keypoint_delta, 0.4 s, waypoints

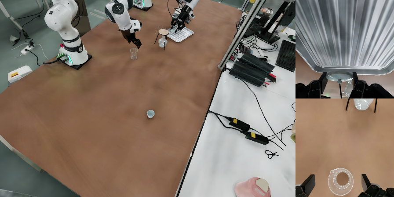R -48 754 1020, 24 91 35, 79 3 -61, 86. L 293 820 1356, -51 71 -48, 71 3 -71, 51. Camera 869, 6 82 58, 100 -7 0

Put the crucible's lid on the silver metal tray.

R501508497500502499508497494 L503527500473493522530497465
